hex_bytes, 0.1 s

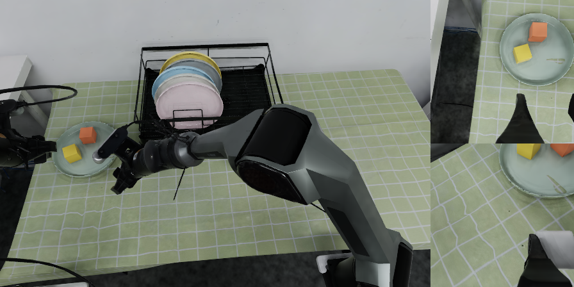R -220 621 303, -59 77 22, 43 8 90, 34. L -379 514 290, -9 90 43, 98 2 17, 46. Camera 702, 1 85 53, 100 -1 0

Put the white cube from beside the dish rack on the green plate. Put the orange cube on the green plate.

8E081D8EE82A86E7A0FFF7B67BA71882F9157D3887
